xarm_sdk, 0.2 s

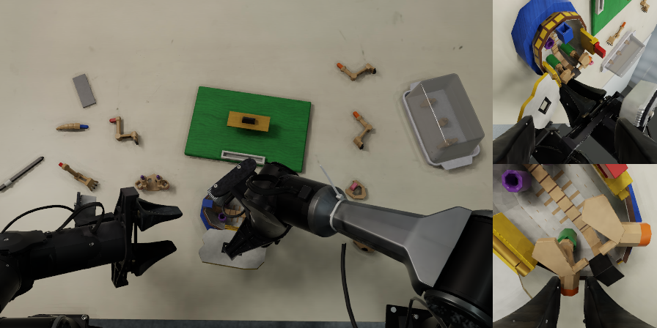R 171 -32 62, -1 0 -100, 63 -78 -1, 20. L 155 118 141, 29 -82 -50, 66 -21 72, 58. Camera 7 -7 865, 33 1 -94, 0 -100 -1
right.set_servo_cartesian([171.1, -31.7, 62.0, -179.7, 0.5, 38.8])
right.set_gripper_position(167)
left.set_servo_cartesian([155.4, 118.5, 140.6, 124.7, 28.3, 37.6])
left.set_gripper_position(497)

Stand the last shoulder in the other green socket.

right.set_servo_cartesian([172.1, -30.4, 64.5, -179.7, 0.4, 38.8])
right.set_gripper_position(242)
left.set_servo_cartesian([155.5, 118.5, 140.5, 124.7, 28.3, 37.6])
left.set_gripper_position(511)
